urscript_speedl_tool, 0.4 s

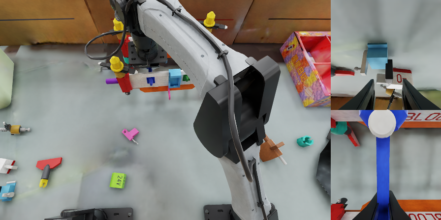R -49 409 353, -1 96 26, 100 -1 8, 10. L -484 496 -17, -3 86 50, -100 2 -9, 36. Camera 553, 0 90 43, 100 0 0

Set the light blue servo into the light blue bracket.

speedl(in_tool([0.000, 0.000, 0.000, 0.00, 0.00, 0.00]), a=5) # right
rq_move(255) # right
speedl(in_tool([0.002, 0.001, 0.029, -0.01, 0.01, 0.00]), a=5) # left
rq_move(161) # left
